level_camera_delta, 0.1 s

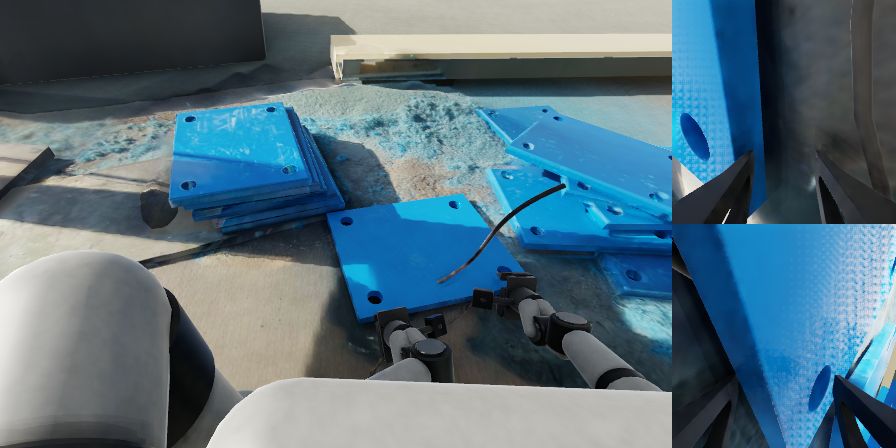R 437 706 471, 0 61 79, 1 -79 61, 60. L 129 717 361, -14 80 58, 18 60 -78, 38. Base. Camera 739, 2 72 69, 100 -3 0

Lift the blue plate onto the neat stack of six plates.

R500500504500500500501 L495491509504500502518 B500500500
